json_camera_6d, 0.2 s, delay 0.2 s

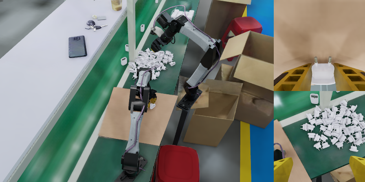R 133 -280 1319, -37 33 87, 62 -60 50, 86. L 87 86 1353, 25 80 54, 72 -53 44, 31. Camera 1102, 0 -65 -76
{"right": {"position": [0.133, -0.280, 1.319], "rotation": [-0.688, -0.726, -0.014, 0.625, -0.601, 0.498], "gripper": 0.086}, "left": {"position": [0.087, 0.086, 1.353], "rotation": [-0.643, -0.281, 0.712, 0.722, -0.531, 0.443], "gripper": 0.031}}

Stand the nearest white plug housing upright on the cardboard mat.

{"right": {"position": [0.030, -0.253, 1.390], "rotation": [-0.389, -0.917, -0.088, 0.885, -0.398, 0.240], "gripper": 0.068}, "left": {"position": [0.046, 0.059, 1.313], "rotation": [-0.490, -0.645, 0.586, 0.845, -0.518, 0.136], "gripper": 0.027}}
